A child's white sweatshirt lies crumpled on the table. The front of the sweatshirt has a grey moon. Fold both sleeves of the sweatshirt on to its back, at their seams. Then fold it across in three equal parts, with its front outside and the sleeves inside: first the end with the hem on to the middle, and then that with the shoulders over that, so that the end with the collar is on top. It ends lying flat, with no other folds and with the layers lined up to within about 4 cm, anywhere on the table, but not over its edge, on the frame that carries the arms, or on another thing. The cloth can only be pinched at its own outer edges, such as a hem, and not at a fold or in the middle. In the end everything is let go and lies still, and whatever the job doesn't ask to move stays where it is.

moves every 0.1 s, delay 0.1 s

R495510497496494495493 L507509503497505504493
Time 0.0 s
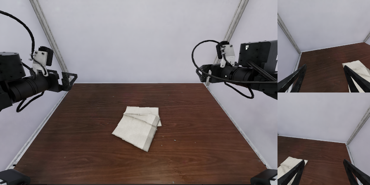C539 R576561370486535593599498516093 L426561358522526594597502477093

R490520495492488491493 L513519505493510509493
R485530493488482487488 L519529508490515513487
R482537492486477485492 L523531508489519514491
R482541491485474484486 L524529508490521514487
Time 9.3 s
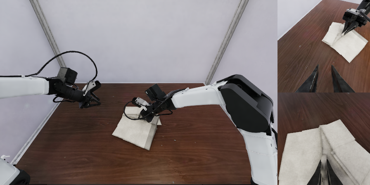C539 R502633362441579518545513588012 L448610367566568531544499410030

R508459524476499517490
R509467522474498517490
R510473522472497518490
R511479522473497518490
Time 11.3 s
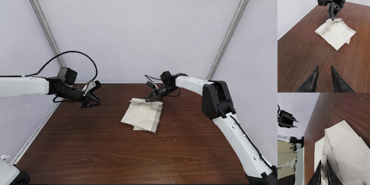C539 R512626387415548479530578555012 L448610367566568532544499410030

R502506498
R501506498
R501506499
R501505499
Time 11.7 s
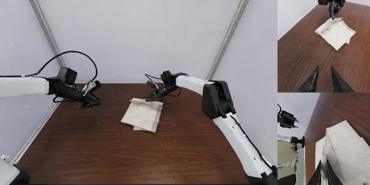C539 R512625387415548479530578555012 L448610367566568532544499410030

R501505500
R501505500
R501505500
R500504500
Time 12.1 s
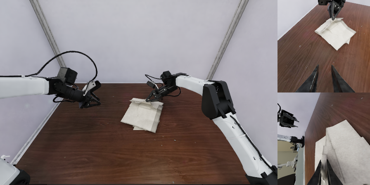C539 R512626386415548479530578555012 L448610367566568532544499410030

hold
hold
hold
R495492491505500498490
R490485481509500495490
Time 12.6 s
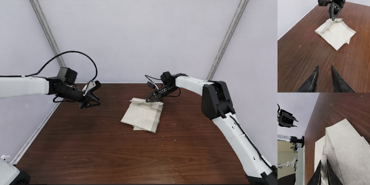C539 R512627386415548478530578555012 L448610367566568532544499410030

R483477469512500493490
R475459468519500494490
R466450466523499496490
R465455465523500496490
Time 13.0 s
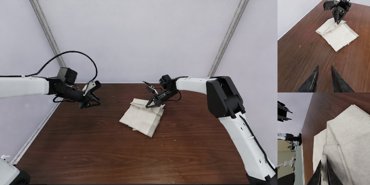C539 R511628375419555479535574557012 L448610367566568532544499410030

R469468467519502496490
R473478469515503497490
R482478484511504499490
R490473497508505501490
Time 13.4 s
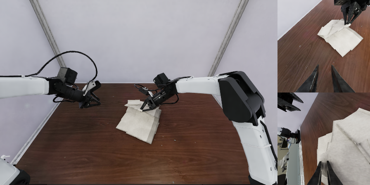C539 R503621361422561483535564568012 L448610367566568532544499410030

R499468515504505503490
R507467524500504504490
R512466532497503506490
R514470535495502507490
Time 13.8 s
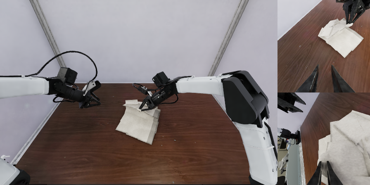C539 R502617363421560486537563568012 L448610367566568532544499410030

R510486520494500505490
R505498504494499502490
R498499494496498501490
R494493494499497502490
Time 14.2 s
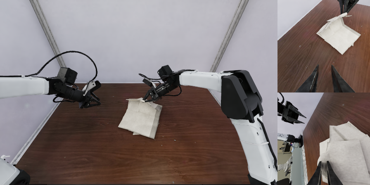C539 R507613372419557487537568563012 L448610367566568532544499410030

R494492495501498502490
R493492496501498502490
R494492498502498502490
R495493499
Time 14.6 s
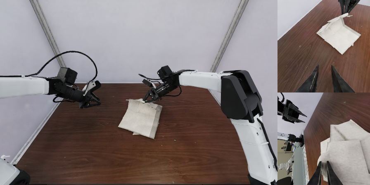C539 R506613371419556485536569563012 L448610367566568532544499410030

R497494501
R499496501
R500497501
R500498501
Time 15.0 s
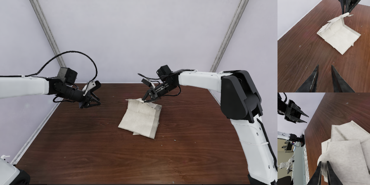C539 R505612370418555484535569564012 L448610367566568532544499410030

R500498501
R500498501
R500498501
R500498501
R500498501
R500498501
R500498501
R500498501
R500498501 L506501496492495500500
R500498501 L513502492485490499500
L519503489478486499500
L523504486474483500500
L525505485471481500500
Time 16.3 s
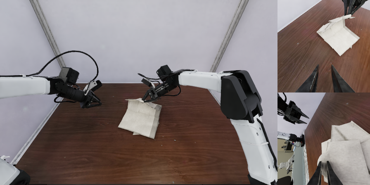C539 R505612370418555484534569564012 L451610366565570530551489415030

L523509484469479502500
L522513483467476503500
L522513482466475504500
L523512482466473505500
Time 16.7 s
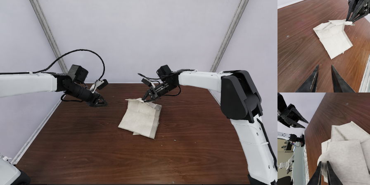C539 R505612371418555484534569564012 L459609363562575523564469430030

L523512481467472506500
L523512481468471508500
L522513480468471509500
L522513480470470511500
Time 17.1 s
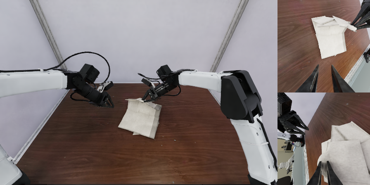C539 R505612371418555485534569564012 L467610359556581515578455457030

L521513480470469512500
L521514478472468513500
L521514478473468514500
L520515478475467515500
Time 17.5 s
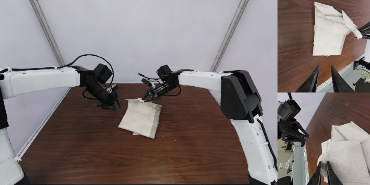C539 R505612371418555485534569564012 L476612355548587508588453490030

L519515479476466516500
L519516479478465517500
L518517478479465518500
L517518478481465519500
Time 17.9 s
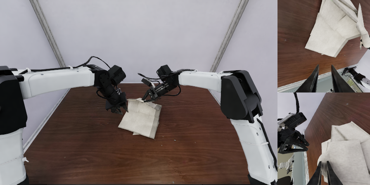C539 R505612371418555485534569564012 L485613351539592502589462524030

L516519477482464520500
L514521478484465521500
L512522479486465521500
L508524479489466521500
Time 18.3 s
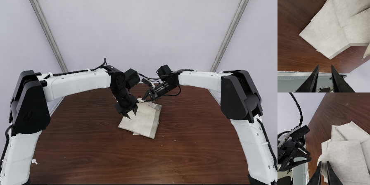C539 R505612371418555485534569564012 L495617347528596498581478554030

L506524480490467521500
L504526481492467521500
L504526483494468521500
L497522484495476518500
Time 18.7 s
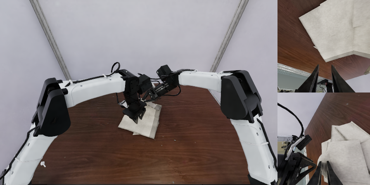C539 R505612371418555485534569564012 L502622345518598497563491577030

L491516486496484515500
L486509489497491512500
L487505492498495509500
L489505493499498508500
